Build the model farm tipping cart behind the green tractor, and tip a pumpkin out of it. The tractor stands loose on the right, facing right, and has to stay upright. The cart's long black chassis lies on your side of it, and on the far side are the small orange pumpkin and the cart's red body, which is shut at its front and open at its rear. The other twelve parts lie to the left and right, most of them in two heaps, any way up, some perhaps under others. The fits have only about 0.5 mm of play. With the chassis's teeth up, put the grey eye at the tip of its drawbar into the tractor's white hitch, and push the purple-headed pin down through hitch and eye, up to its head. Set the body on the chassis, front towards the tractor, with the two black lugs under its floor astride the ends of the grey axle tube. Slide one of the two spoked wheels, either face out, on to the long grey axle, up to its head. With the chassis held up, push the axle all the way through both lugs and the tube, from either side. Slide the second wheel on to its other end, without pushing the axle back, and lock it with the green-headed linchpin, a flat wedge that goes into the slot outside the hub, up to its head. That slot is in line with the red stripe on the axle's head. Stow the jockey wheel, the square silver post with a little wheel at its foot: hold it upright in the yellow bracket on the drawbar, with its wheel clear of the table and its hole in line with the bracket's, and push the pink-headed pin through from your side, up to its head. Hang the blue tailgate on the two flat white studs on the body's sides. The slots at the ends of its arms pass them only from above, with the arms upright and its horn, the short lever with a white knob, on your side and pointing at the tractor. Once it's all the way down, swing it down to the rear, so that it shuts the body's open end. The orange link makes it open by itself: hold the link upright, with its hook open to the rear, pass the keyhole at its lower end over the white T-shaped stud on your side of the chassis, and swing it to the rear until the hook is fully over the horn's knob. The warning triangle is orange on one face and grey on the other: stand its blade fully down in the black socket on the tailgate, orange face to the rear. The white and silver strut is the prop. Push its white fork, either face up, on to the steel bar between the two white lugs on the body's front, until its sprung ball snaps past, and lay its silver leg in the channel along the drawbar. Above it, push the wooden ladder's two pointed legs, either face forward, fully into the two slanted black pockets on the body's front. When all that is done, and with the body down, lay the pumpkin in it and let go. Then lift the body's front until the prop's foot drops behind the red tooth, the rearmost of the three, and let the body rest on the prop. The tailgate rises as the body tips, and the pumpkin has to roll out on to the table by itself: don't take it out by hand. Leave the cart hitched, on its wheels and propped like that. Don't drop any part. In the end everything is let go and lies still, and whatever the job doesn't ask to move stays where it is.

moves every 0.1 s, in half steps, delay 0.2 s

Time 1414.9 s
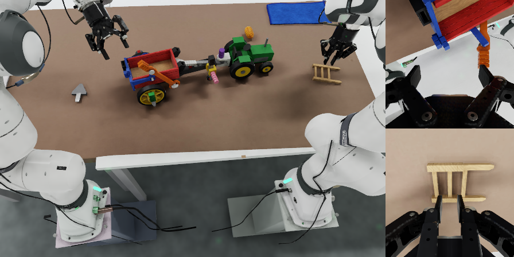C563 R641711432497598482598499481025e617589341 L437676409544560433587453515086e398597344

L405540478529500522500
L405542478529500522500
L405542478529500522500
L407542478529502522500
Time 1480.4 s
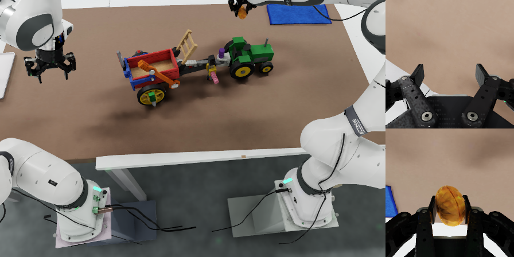C563 R550690483501598521401504485040e619608373 L382683389468594489583534544078e377592282

R403440456493496508490
R409452454494496506490
R422464459492498505490
R427468457492498505490
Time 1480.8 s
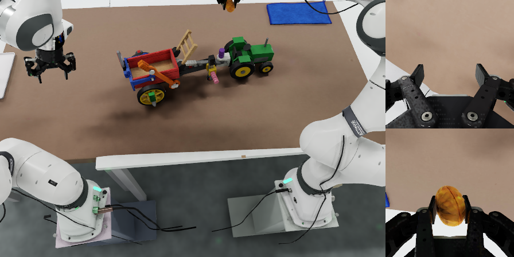C563 R537680478501598521401504483040e614607372 L382683389468594489583534544078e377592282

R425468455491496507490
R431470455491496507490
R429470451492496505490
R427468447494496506490
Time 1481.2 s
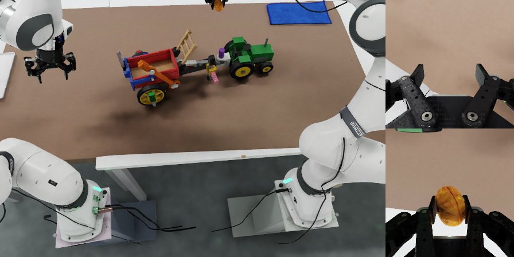C563 R523675472500598521402504481040e608606372 L382683389468594489583534544078e377592282

R431470447494498506490
R432468443492498505490
R432468441492496505490
R435470446492496505490
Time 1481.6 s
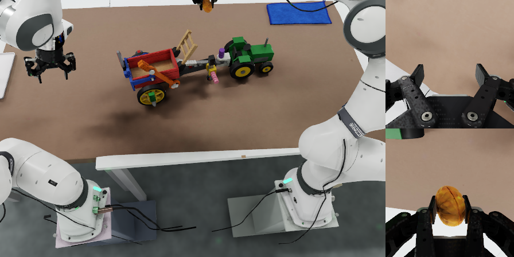C563 R514671466500598522402504480040e604606371 L382683389468594489583534544078e377592282

R436470442492496505490
R434470440492496505490
R438472440492496503490
R438472436492496503490
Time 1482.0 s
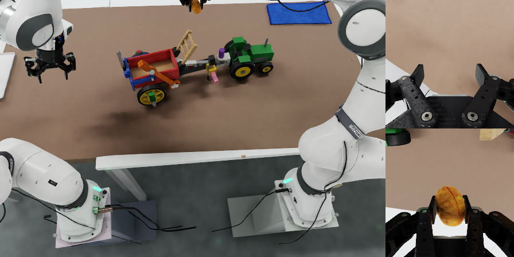C563 R502666458499598522402504478040e598605370 L382683389468594489583534544078e377592282

R438472434490496503490
R442476436490496505490
R442482434490496505490
R440488430490496505490
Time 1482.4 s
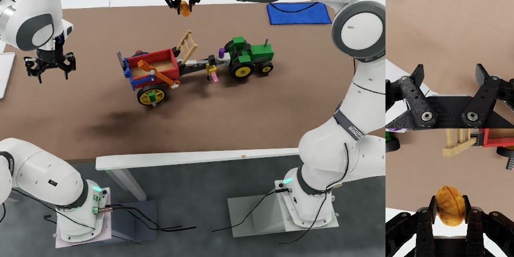C563 R492662449499598522403504477040e593605368 L382683389468594489583534544078e377592282

R446494432490496503490
R447508428490496503490
R449518427492496503490
R452526431492496503490
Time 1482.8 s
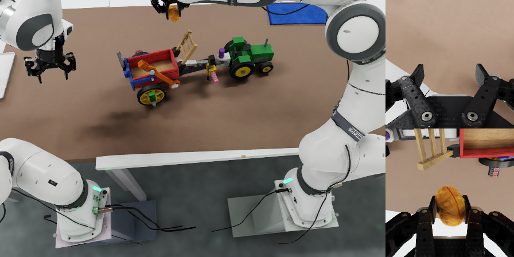C563 R484660441498598522403503475040e590605367 L382683389468594489583534544078e377592282

R454540429492494503490
R455548427492494503490
R458550433494494504490
R460560437494494504490
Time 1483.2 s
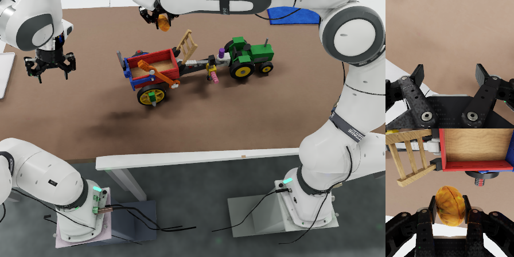C563 R475663429497598521404503473040e586605366 L382683389468594489583534544078e377592282

R462570441494494504490
R473558460496496504490
R480570475496496504490
R487582489496498504490
